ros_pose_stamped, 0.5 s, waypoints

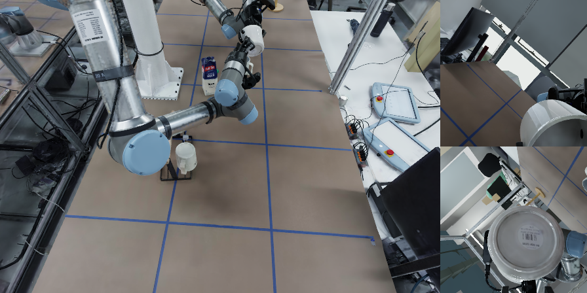R 453 -201 391, 18 98 0, -67 12 -73, 40. L 520 -109 343, 15 -95 -29, -73 -30 61, 6. Camera 413 -1071 916, -3 57 -82, 100 6 0
right_pose: {position: {x: 0.4534, y: -0.2011, z: 0.3911}, orientation: {x: -0.632, y: 0.316, z: 0.201, w: 0.678}}
right_gripper: {position: 0.0396}
left_pose: {position: {x: 0.5199, y: -0.1093, z: 0.3431}, orientation: {x: 0.752, y: -0.282, z: 0.293, w: 0.519}}
left_gripper: {position: 0.0057}

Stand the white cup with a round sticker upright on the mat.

right_pose: {position: {x: 0.4459, y: -0.2432, z: 0.3919}, orientation: {x: -0.632, y: 0.317, z: 0.200, w: 0.678}}
right_gripper: {position: 0.0397}
left_pose: {position: {x: 0.5201, y: -0.1091, z: 0.3433}, orientation: {x: 0.751, y: -0.282, z: 0.294, w: 0.519}}
left_gripper: {position: 0.0003}
